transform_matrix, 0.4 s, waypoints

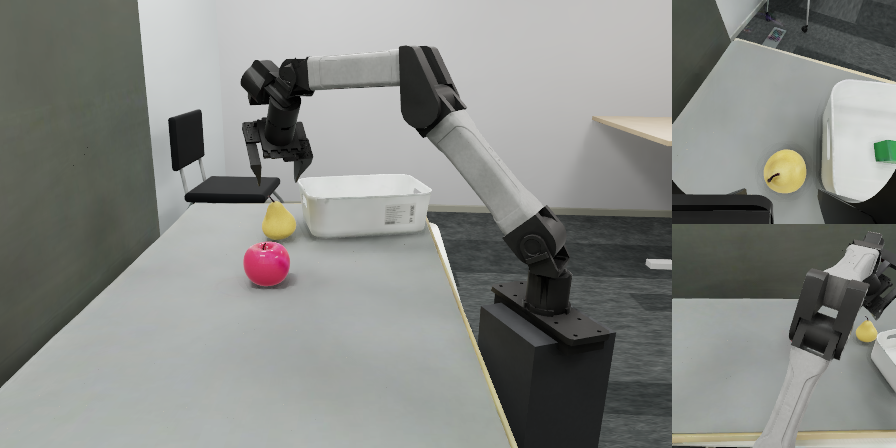R 472 312 138, 69 0 -72, 2 -100 2, 74. Camera -662 550 393, 91 -29 -29, -31 -95 0
matrix: 0.723 0.016 0.691 0.472 0.027 -1.000 -0.005 0.312 0.691 0.022 -0.723 0.138; gripper: 0.074

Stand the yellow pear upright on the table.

matrix: 0.693 -0.158 0.703 0.501 -0.101 -0.987 -0.122 0.307 0.714 0.014 -0.700 0.085
